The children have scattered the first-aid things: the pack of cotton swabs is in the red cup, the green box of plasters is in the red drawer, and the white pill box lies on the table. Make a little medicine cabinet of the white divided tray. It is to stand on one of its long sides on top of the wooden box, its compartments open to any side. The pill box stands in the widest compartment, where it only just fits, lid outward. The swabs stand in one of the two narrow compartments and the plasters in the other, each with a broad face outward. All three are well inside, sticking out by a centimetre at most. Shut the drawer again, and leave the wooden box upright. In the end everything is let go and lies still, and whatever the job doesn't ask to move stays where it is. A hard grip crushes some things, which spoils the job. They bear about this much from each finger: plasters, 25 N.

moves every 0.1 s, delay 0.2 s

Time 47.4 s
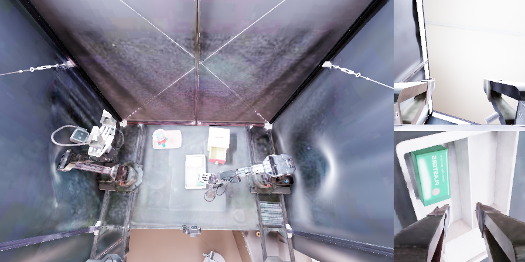C565 R513798300455589506411455505024 L424628320522405524508526596064

R555499554526508470516
R555499555529509468511
R549498550529509470500
R538501538522507476500
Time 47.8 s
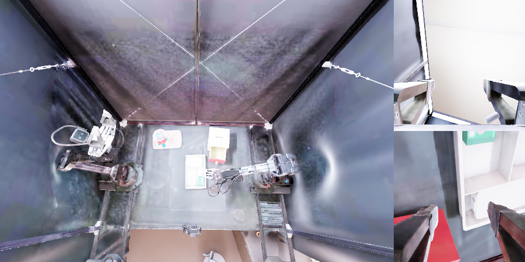C565 R529795316482593533402479504044 L424628320522405524508526596064

R529502528516505482500
R517502516509503490500
R508504509504502495500
R505505505502501496500
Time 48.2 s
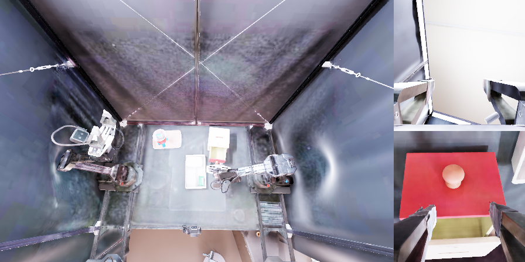C565 R539793326503585552400498508045 L424628320522405524508526596064

R504506503501501497500
R504506504501501497500
R503505504
R503504502
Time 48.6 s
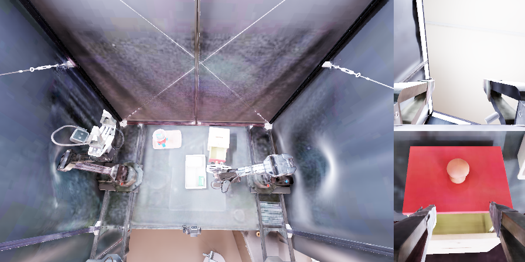C565 R539794326504585553400499508045 L424628320522405524508526596064

R503502502
R502501502
R501501502
hold
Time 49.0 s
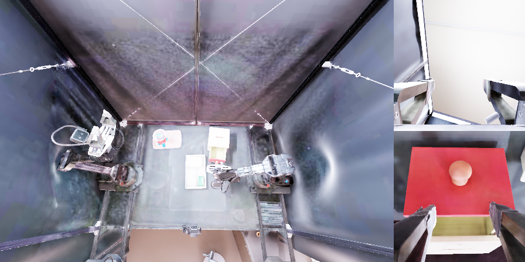C565 R539794326505585553400501509045 L424628320522405524508526596064

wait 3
R500515500
R499528501500501500500
R499534505
R500532509
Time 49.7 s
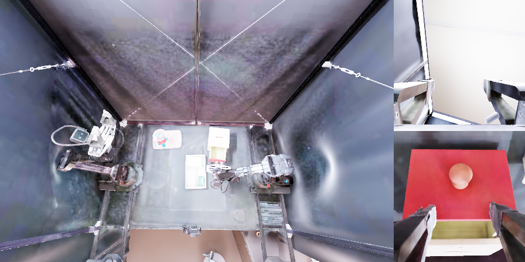C565 R539799327506584553400501510045 L424628320522405524508526596064

R502520521
R505511529
R507504538
R508502543
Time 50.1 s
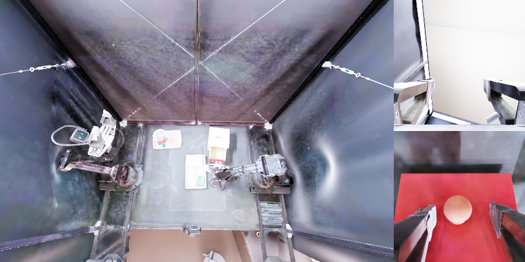C565 R539807334506585553401501510045 L424628320522405524508526596064

R507500541
R507500538
R505499528
R503499520
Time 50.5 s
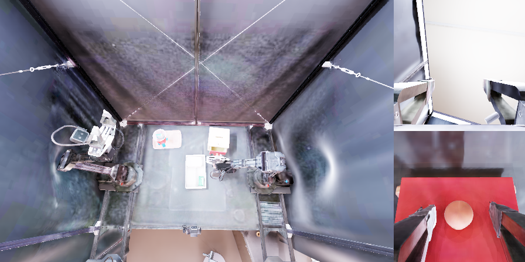C565 R541807347506585553401501510045 L424628320522405524508526596064

R503500514
R502500513
R501500513
R501499513
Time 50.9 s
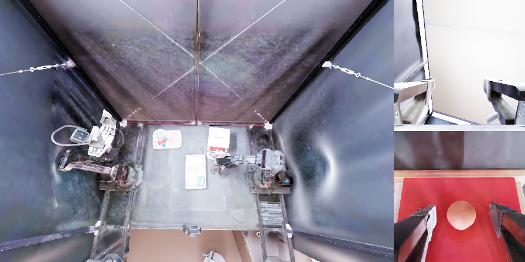C565 R542807353507585553401501510045 L424628320522405524508526596064

R500499509
R499498506
R499498505
R499497505
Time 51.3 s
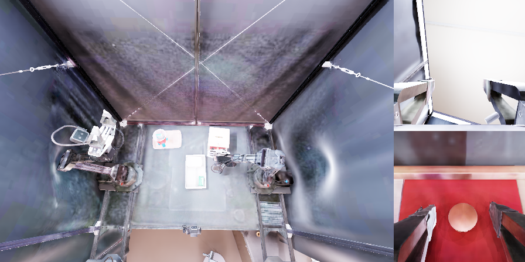C565 R543808355507585552401502510046 L424628320522405524508526596064

R498492496
R496488485
R495486479
R492485474
R492488480
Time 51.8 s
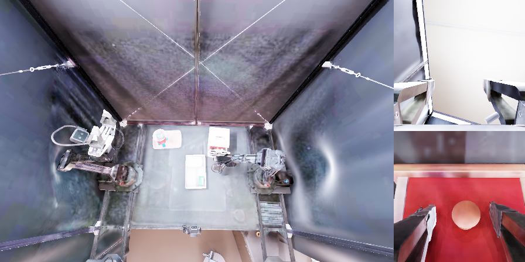C565 R543806353509585553401503511046 L424628320522405524508526596064

R494491487
R495494493
R495495493
R495495493
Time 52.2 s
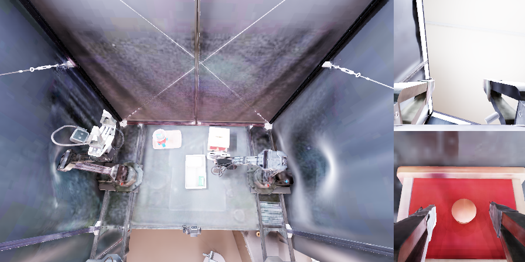C565 R543804350509584553401503511046 L424628320522405524508526596064

R495495493
R496496495
R497498497
R499499498
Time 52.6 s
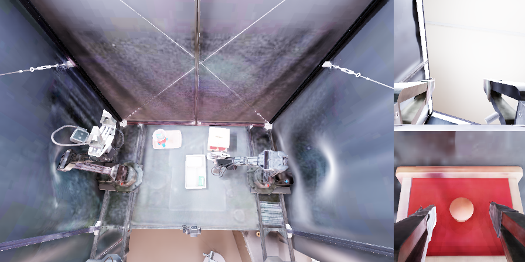C565 R542803349507585553401502510046 L424628320522405524508526596064

hold
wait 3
R500483499 L502515505501495506500
R499466497 L503530511502489513500
R503446501501501502500 L505551520503480523495
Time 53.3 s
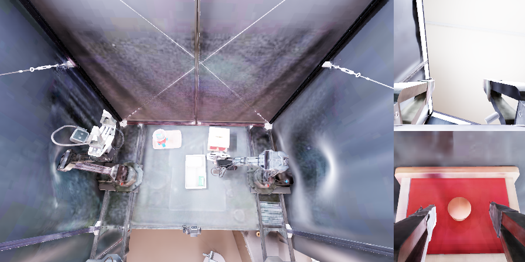C565 R542802348507585553401501510046 L424630320524406524507526596064

R508435507501503504500 L507565526504474530495
R520432520503508512500 L508572529503473534493
R529433532505513519500 L509576530502473536500
R535434540507517522500 L509577529500475537494
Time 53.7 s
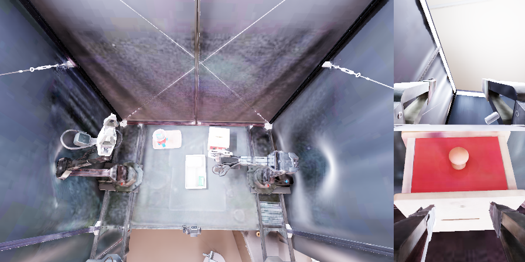C565 R544780349502584554401494513046 L426649328546416530473519594058

R536437541508518522500 L508577530499476538500
R536437541509518521500 L508577529496479539495
R534436542510518521500 L507577530494481540500
R534435542511518520500 L507578529492484541494
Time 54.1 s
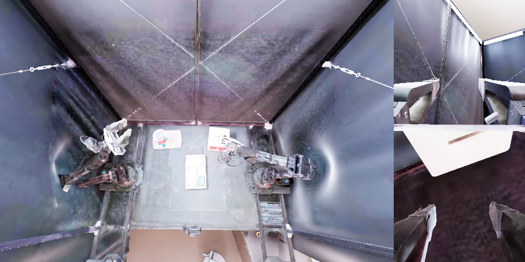C565 R555757363491578562411466530046 L430676339568444548441498581051

R534435542512518519500 L506578529490487542500
R534435542512519517500 L506578529487490543494
R534435542512519516500 L506577529484492544500
R532440539512517513500 L506574529481496544500
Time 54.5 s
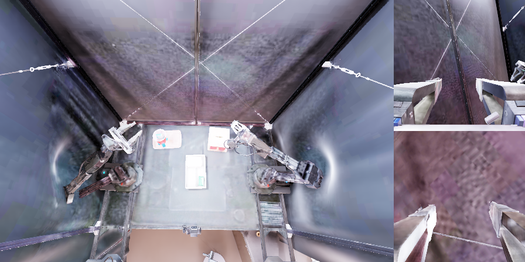C565 R567733376488566574430441541046 L432704349576490565435474572044

R529444537511515511500 L505570527479498544500
R521459530509512508500 L503568527476500542500
R515471525506509506500 L504565525474503541500
R506487517503505503500 L503563525473504539500
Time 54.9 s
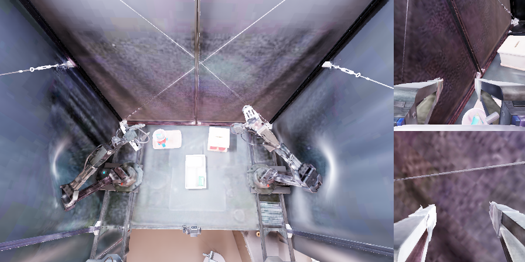C565 R578712387494553584448426543046 L434732359563548562452461579042

R502497512501503501500 L503560524472504537500
R499503508 L504557523472505533500
R499504508 L504554523473505530500
R499504508 L503547521476504525500
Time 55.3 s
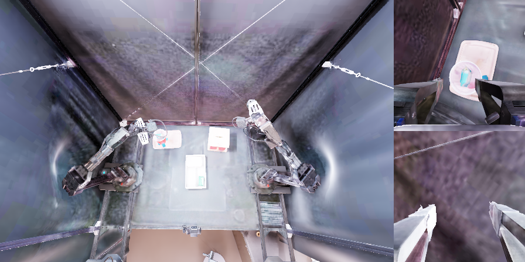C565 R580708389495551586452423542046 L435757367530590533474475593042

R499504508 L503541519479504521500
R499503506 L504529515485503514500
R499502503 L504519512490502509500
L503505508497501503500
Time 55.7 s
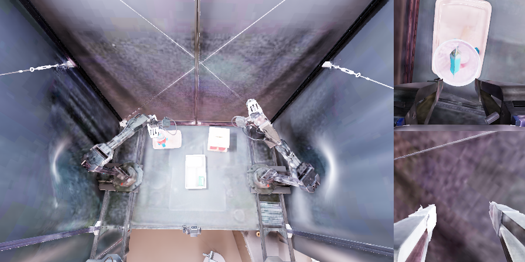C565 R580709391496551586452424543046 L435777374500600501483499599042

L502496505
L502490504502500498500
L503490503502500497500
L502491503502500497500
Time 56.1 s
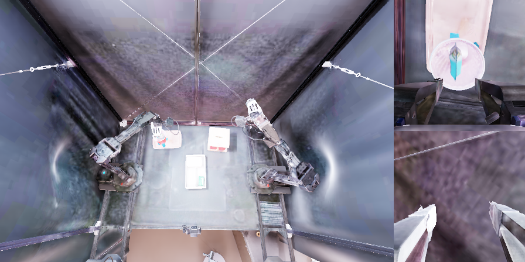C565 R580709391496551586452424543046 L435779375497600498484502599042

L503490503503500497500
L503491502503500497500
L502492501502500498500
L501495501
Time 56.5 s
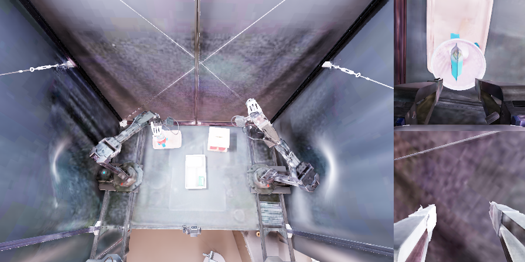C565 R580709391496551586452424543046 L435778376498600499484501599042

L500497500
hold
hold
hold
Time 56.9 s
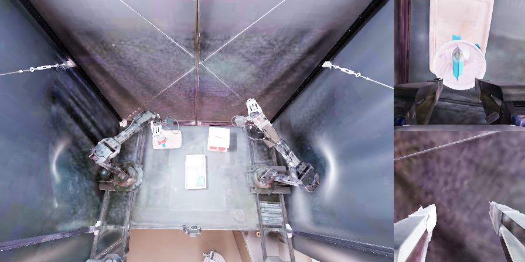C565 R580709391496551586452424543046 L436777376499600499484500599042

hold
L500512500
L500523500
L499531498
L498534497
L498532497
L498530496
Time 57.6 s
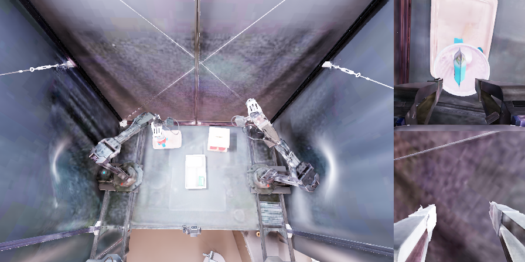C565 R580709391496551586452424543046 L437784377501600502484499599042

L497522496
L497514496
L497510496
L497509496
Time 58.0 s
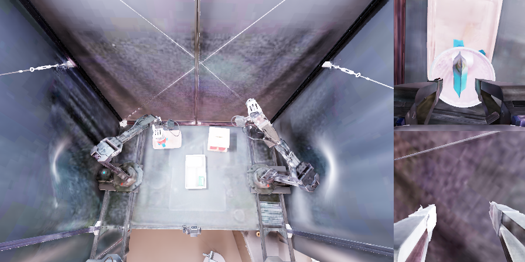C565 R580709391496551586452424543046 L437788377501600502484499599042

L497509496
L497509496
L498506497498500501492
L498504498499500500492
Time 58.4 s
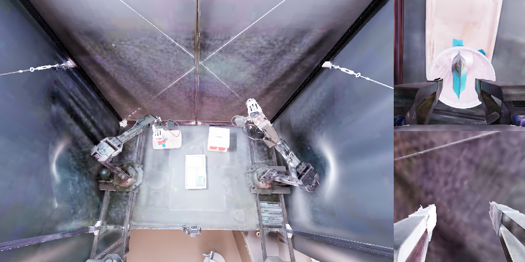C565 R580709391496551586452424543046 L436790376500600500484500599040

L499502499500500500484
L500500500500500500484
L500499500500500500484
L500499500500500500486
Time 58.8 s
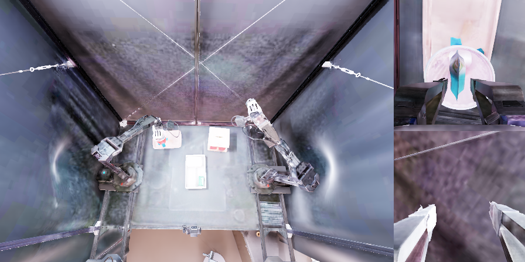C565 R580709391496551586452424543046 L436790376500600500484500599019

L500499500500500500489
L500499500500500500490
L500500500500500500494
L500500501500500500494
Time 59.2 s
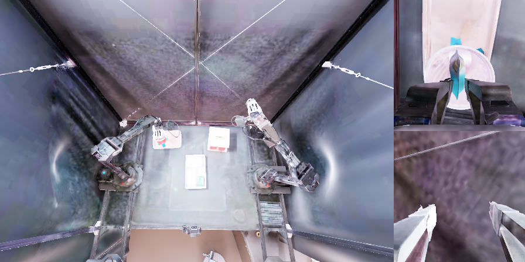C565 R580709391496551586452424543046 L436790376500600499484500599014

L500500501500500500494
L500500500
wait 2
L500486501
L500473500
L501451501
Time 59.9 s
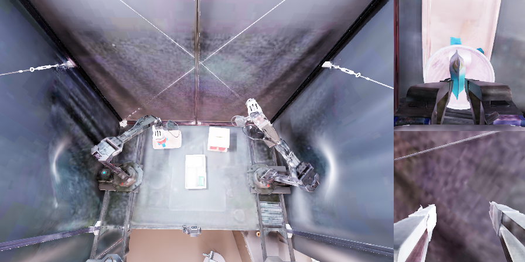C565 R580709391496551586452424543046 L436790375499600499484501599014

L502435502
L502424502
L502421502
L505430497
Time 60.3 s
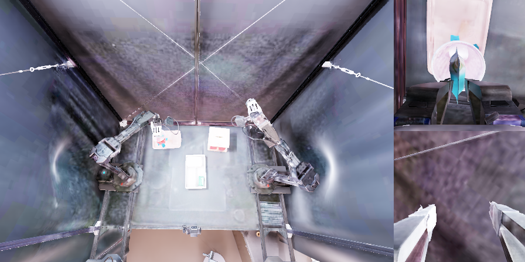C565 R580709391496551586452424543046 L435769376498600497484502599014

L509441492503500498490
L525458474501505494490
L539469458500511490490
L551478446497514486490
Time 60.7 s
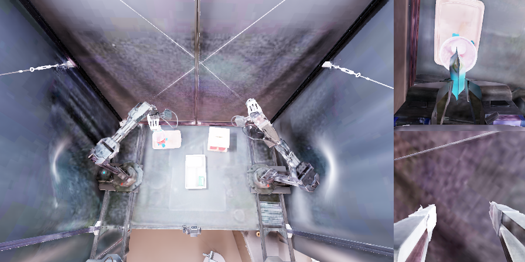C565 R580709391496551586452424543046 L437753373499600498484502599014

L555481441494514484490
L555493439489512486490
L555503439485511489490
L552518440480508495490
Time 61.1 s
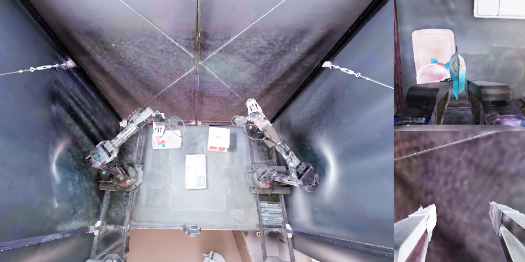C565 R580709391496551586452424543046 L455748355514598489501511599014

L550530442477506499490
L546541445475503503490
L543547447473502506490
L540551450474500509490
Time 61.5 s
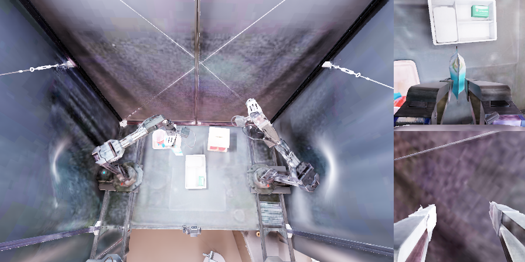C565 R580709391496551586452424543046 L474759334515590460508539592014

L538552451475500510490
L534547454479501509490
L532541458483501507490
L526528467489501504490
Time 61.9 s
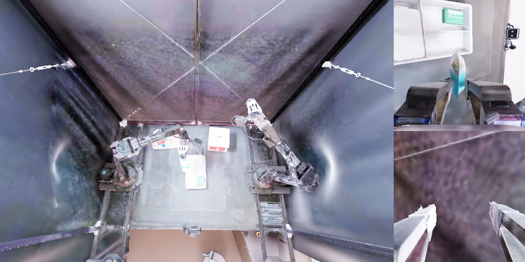C565 R580709391496551586452424543046 L485777321505578438501562578014

L521519474493501503490
L513507484496501500490
L508499490
L505494494
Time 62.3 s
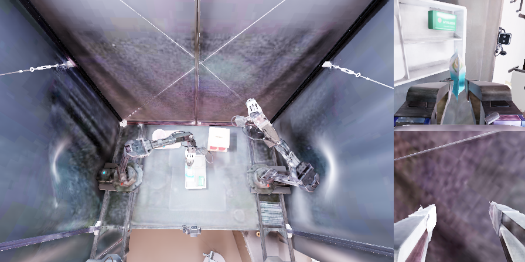C565 R580709391496551586452424543046 L492787314500571430497570571014

L504494495
L504493495
L504494495
L503494495
L502496496
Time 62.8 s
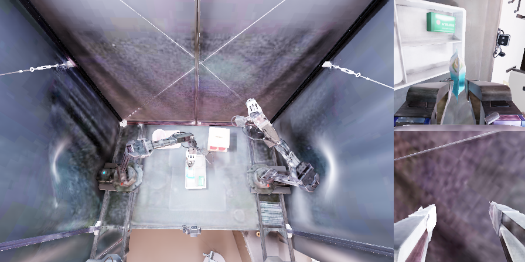C565 R580709391496551586452424543046 L492787313501571429497571570014

L501496498
L501497499
L500497501
L500497500
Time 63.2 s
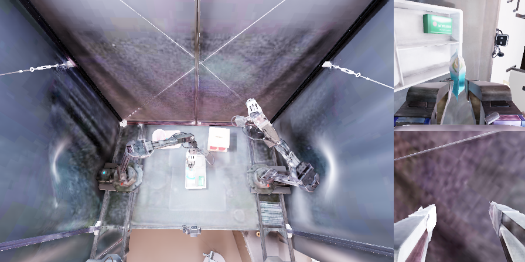C565 R580709391496551586452424543046 L493786312501570429498571570014

L500498500
L500498500
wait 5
L499510497
L499519495
L498524492
L497526492
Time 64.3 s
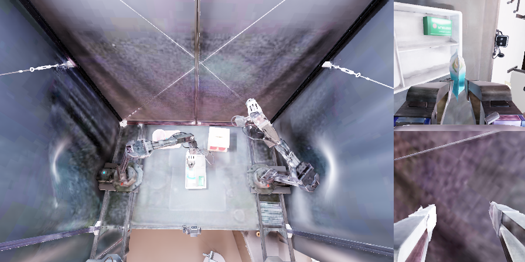C565 R580709391496551586452424543046 L494787312502571430500570571014

L497526493499500503490
L496526494499500504490
L495524494499500504490
L495524493499500504490
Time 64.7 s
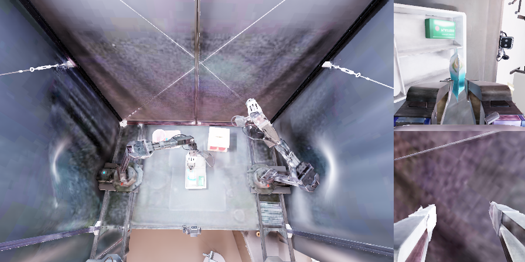C565 R580709391496551586452424543046 L494792310503571430501570571014

L496519494499500504490
L496515496499500503490
L496512497498500503490
L495511498499500503490
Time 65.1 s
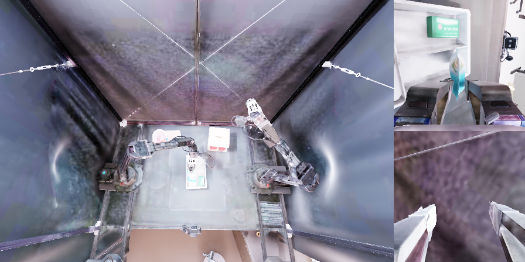C565 R580709391496551586452424543046 L494795309503572430501570572014

L495516497499500504514
L495520496499500504514
L496522499499500503516
L496523503499500502508
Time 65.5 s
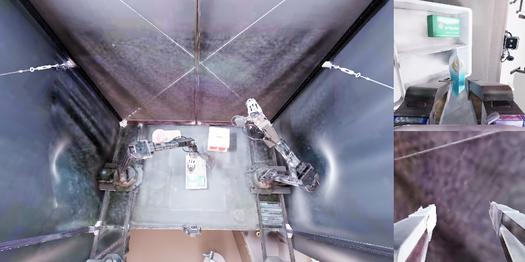C565 R580709391496551586452424543046 L494798309502571430500570571027

L496524505499500502507
L496524506
L496518510
L496513514499499503500
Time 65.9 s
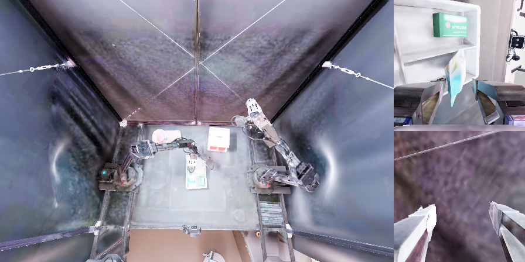C565 R580709391496551586452424543046 L494803309501571430501570571036

L496505519499498502500
L497498522
L498494524
L498492524
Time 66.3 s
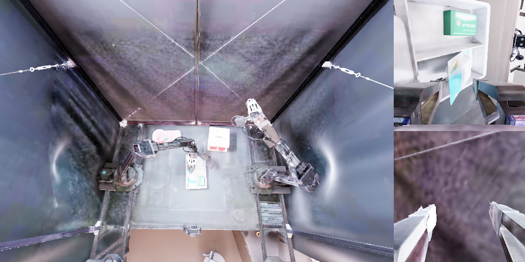C565 R580709391496551586452424543046 L493805313501571429500571571036

L499495517
L499500510
L499503506
L499503505
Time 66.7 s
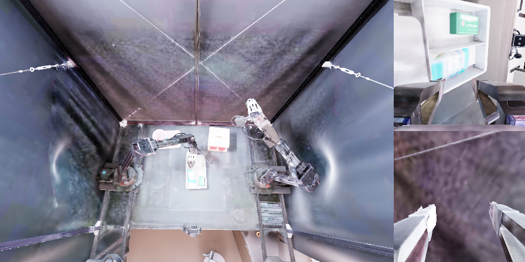C565 R580709391496551586452424543046 L493802318501570429500571571036

L499503505
L499504505
L499504504
L499502503
hold
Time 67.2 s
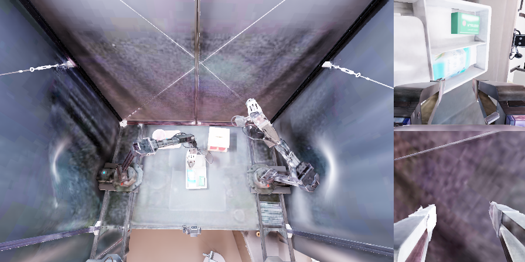C565 R580709391496551586452424543046 L493802318501571429500571571036

hold
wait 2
L500496501
L500492502
L500489504
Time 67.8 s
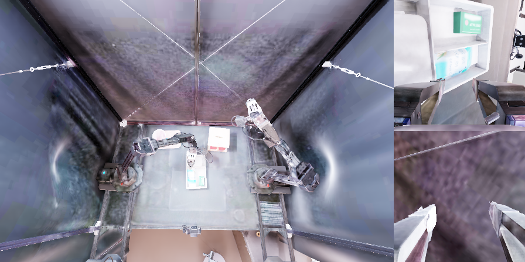C565 R580709391496551586452424543046 L493802319501571429499571571036

L500487504
L502485504
L505483504
L511483502505506494500
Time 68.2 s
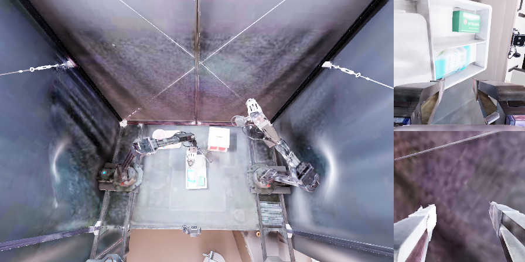C565 R580709391496551586452424543046 L493800320500570429498571570036

L515486500508511490500
L520491496514523483500
L523497491519533479500
L525501488521539478500
